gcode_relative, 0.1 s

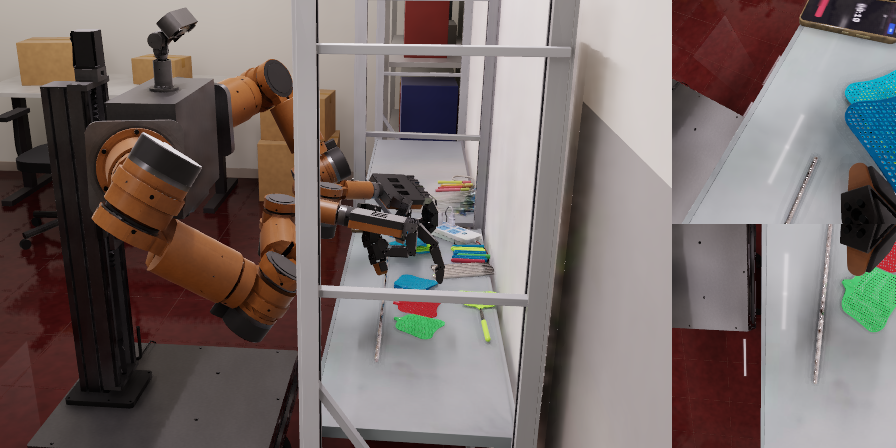R 487 -158 143, -1 0 -100, -77 64 1, 112, tips -94 -58 161, -150 -178 145, -125 -198 142, -37 -90 43, -19 -109 35. L 507 310 63, -10 7 -99, 36 93 3, 84, tips -91 64 156, -133 161 150, -102 173 150, -37 90 43, -19 109 34. Camera 508 -1777 851, -9 93 -34, 100 10 0

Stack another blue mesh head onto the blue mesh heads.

T1 G91 G1 X0.0 Y0.0 Z0.0 A0.0 B0.0 C0.0 S111.8
T2 G91 G1 X-0.4 Y-18.3 Z0.5 A1.0 B0.5 C-4.0 S82.3
